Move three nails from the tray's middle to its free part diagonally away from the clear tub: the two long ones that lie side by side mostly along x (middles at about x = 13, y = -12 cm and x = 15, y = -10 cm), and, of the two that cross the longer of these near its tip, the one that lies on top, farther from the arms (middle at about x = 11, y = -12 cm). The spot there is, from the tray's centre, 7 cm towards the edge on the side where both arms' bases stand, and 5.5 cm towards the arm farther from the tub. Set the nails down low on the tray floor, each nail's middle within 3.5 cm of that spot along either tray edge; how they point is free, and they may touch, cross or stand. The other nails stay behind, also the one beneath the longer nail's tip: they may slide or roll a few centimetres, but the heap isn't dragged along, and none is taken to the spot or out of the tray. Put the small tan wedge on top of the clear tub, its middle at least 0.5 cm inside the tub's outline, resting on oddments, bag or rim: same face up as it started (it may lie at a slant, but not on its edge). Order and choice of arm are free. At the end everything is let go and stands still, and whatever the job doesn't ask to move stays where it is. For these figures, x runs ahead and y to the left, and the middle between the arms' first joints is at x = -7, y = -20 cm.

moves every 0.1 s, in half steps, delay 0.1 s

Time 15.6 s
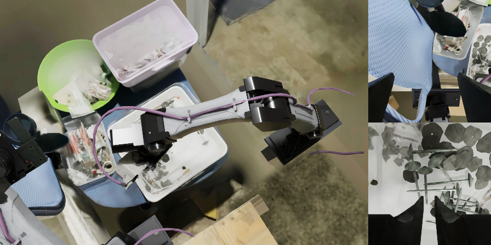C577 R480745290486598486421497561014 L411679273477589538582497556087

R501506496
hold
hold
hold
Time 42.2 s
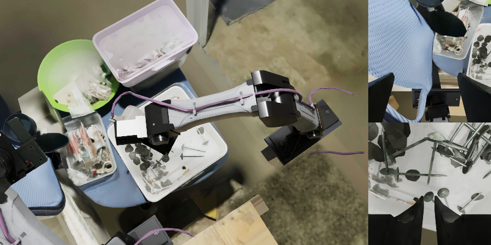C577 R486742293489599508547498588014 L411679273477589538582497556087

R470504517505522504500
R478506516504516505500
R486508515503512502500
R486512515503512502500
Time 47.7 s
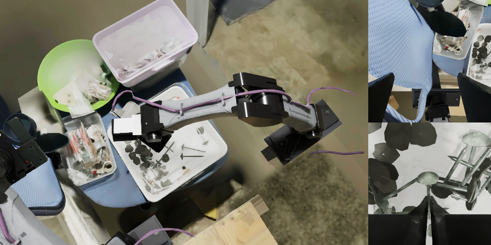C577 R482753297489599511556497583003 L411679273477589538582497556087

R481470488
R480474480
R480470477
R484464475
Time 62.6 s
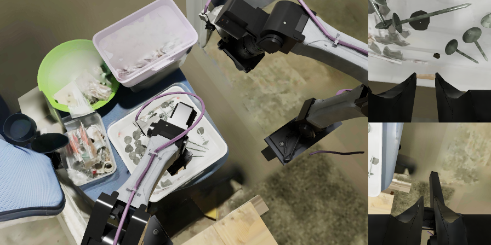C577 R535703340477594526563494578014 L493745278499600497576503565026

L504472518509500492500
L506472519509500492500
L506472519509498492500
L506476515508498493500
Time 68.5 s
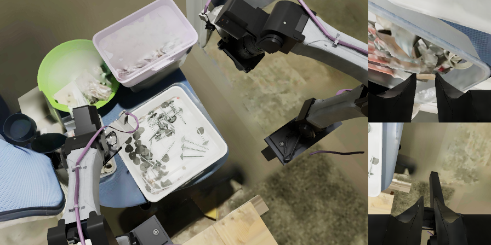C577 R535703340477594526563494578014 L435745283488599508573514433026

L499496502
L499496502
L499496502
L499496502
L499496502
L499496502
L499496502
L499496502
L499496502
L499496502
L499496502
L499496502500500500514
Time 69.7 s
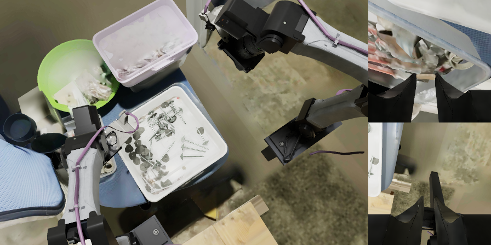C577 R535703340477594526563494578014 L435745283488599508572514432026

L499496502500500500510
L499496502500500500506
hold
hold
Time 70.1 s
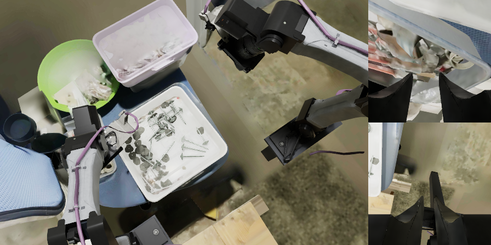C577 R535703340477594526563494578014 L435745283488599508572514432036

hold
L497488508502500501500
L495480514504500501500
L495468516506500502500
L495460514506500502500
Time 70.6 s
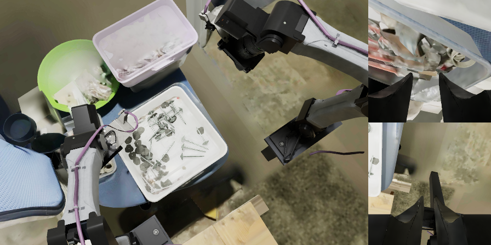C577 R535703340477594526563494578014 L434743284488599509572515432036

L503452502
L510450493502500501500
L519430482502494497500
L526414479506488492500
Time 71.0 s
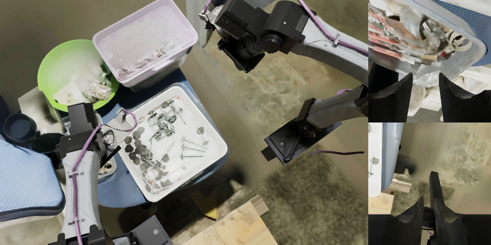C577 R535703340477594526563494578014 L435734280489599507572513432036

L526400482514480488500
L526398485519474484500
L521416488519474484500
L516434492516476485500
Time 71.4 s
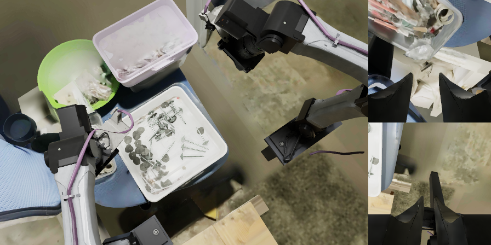C577 R535703340477594526563494578014 L438717275493599512579513440036

L514464498508484489500
L510486503506490492500
L506498505502494494500
L505500504501494496500
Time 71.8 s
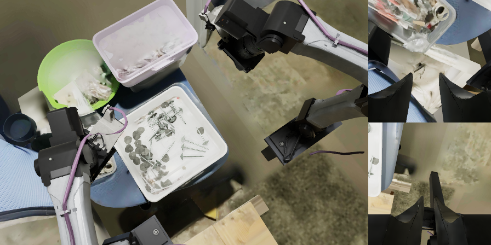C577 R535703340477594526563494578014 L439712275496599516583512445036

L503500502
L503500502
L502500504
hold
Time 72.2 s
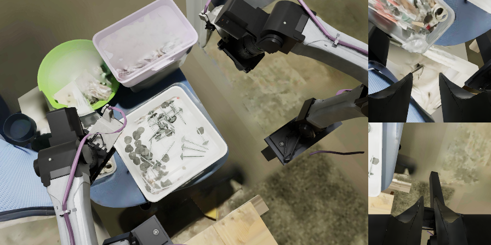C577 R535703340477594526563494578014 L440712275497599516584511447036

hold
hold
hold
hold
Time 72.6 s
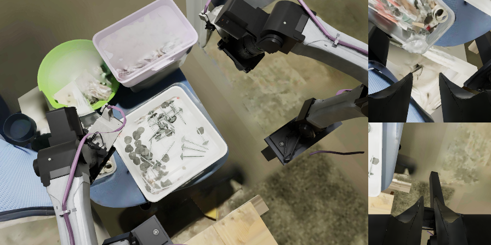C577 R535703340477594526563494578014 L440712275497599516584511447036

hold
hold
hold
hold
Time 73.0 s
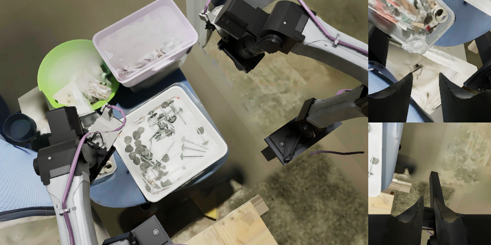C577 R535703340477594526563494578014 L440712275497599516584511447036

hold
hold
hold
hold
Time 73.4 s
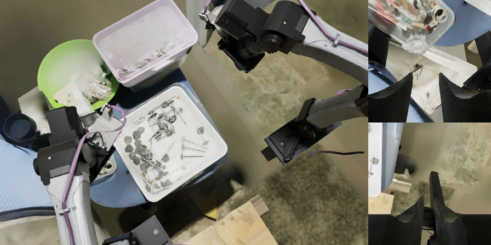C577 R535703340477594526563494578014 L440712275497599516584511447036

hold
hold
hold
hold
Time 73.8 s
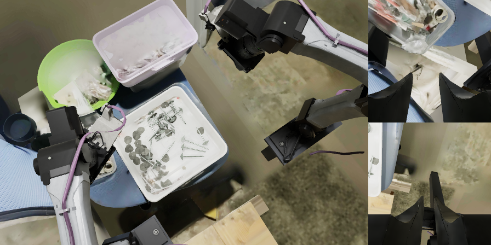C577 R535703340477594526563494578014 L440712275497599516584511447036

hold
hold
hold
hold
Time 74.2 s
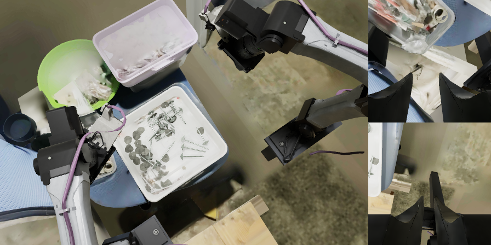C577 R535703340477594526563494578014 L440712275497599516584511447036

done
